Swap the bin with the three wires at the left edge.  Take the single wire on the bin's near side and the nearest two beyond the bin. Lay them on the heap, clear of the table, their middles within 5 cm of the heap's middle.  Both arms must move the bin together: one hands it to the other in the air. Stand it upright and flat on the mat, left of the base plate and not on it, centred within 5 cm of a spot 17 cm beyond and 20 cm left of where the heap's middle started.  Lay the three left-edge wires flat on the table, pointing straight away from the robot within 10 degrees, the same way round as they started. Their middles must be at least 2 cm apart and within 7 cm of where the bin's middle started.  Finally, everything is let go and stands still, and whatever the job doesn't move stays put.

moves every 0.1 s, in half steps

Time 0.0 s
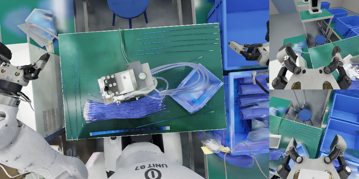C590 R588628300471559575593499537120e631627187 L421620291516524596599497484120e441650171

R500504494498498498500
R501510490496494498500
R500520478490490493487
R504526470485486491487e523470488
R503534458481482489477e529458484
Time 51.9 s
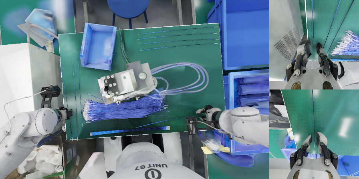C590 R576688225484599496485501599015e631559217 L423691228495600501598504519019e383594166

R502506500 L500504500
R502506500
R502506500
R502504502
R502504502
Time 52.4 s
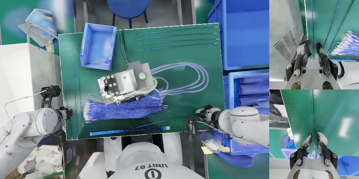C590 R576689225484599496484501599015e631560218 L423691228495600501598504519019e383595166

R502504502
R502504502
R502504500
R502504500
R502504502
R502504502
R502504502
R502504502
R502504502
R502504500
R502504500 L500504500
R502504502 L500504500
R502504502500500500485 L500504500500500500482
R502504502500500500485 L500504500500500500482
R504500502500500500493 L502504498498500498491
R502498500 L500500498
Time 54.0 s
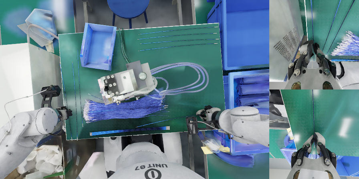C590 R577689225484599496484501599001e631559217 L423692228496600501598504518001e383595166

hold
hold
R500488500 L500488498
R502474500 L500476498
R499464516 L508462503
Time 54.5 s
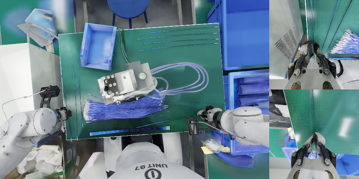C590 R577685225484599495484502599001e631557216 L423689228496600500598504519001e383593166

R496460532 L518458505
R496474528 L516472505
R499490514 L506486506
L500494504
L500496504
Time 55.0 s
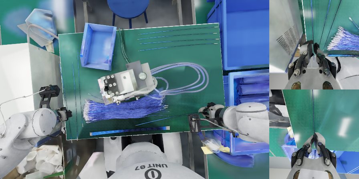C590 R576681229484599496484501599001e630553214 L425685228496600500598504519001e383592166

L500496502
hold
hold
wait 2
R491496511502504500500
R480492521504508500500
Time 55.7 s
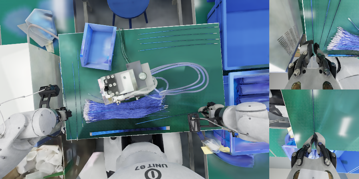C590 R576681230484599496485501599001e630553215 L425684228496600500598504519001e382591167

R456490529506508500500
R438490530506508500500
R446492520506504502500
R443496506
R434498497500502500500
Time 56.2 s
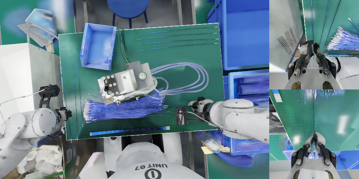C590 R562679236484599503493496600001e626557223 L425684228496600500598504519001e382591167

R424500495
R424502493
R424502495500498502500e452526555
R424502497e448526552
R452502497
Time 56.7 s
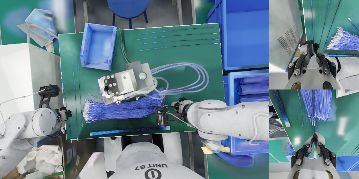C590 R544678235483598503493496600001e613561237 L425684228496600500598504519001e382591167

R452502501502500500500
R442502504504502500500
R434502503504500502500
R454502501
R464506501
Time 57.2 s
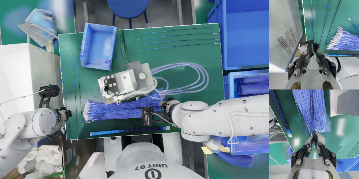C590 R532679236482598505494494600001e603564244 L425684228496600500598504519001e382591167

R466508502
R468506502502500502500
R476506500
R480506501
R482504501
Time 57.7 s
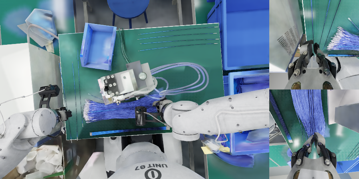C590 R526680236481598506494493600001e597567247 L425684228496600500598504519001e382591167

R488502501
R490504499
R490506499
R488508499
R492506501
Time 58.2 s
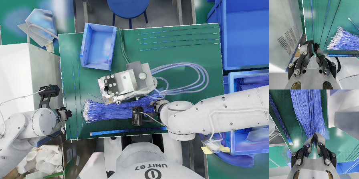C590 R523681236481598506494493600001e594568248 L425684228496600500598504519001e382591167

R496502500
hold
hold
hold
R498502500500502500515
R498502500500502500515
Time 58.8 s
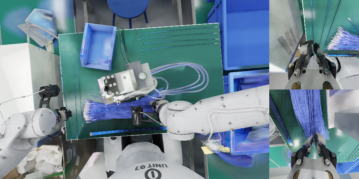C590 R523682236481598506494493600003e594569249 L425684228496600500598504519001e382591167

R500500500500500500511
hold
hold
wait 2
R512494501
R522490500
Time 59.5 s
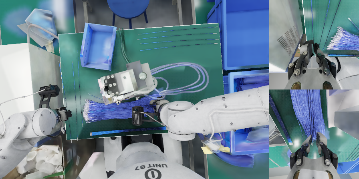C590 R524681236481598506495493600014e596568248 L425684228496600500598504519001e382591167

R546488497
R564488497498498498500
R548492497
R548494499
R560496496498498500500
